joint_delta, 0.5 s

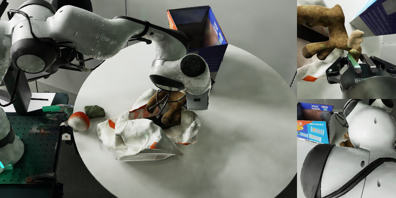R joints -2 30 9 -97 28 138 33, 720 134 123, 20 40 -90, 70 59 41, 37. Camera 548 -777 1179, -1 65 -76, 100 3 1

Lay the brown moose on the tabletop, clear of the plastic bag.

R497579475704471315621463
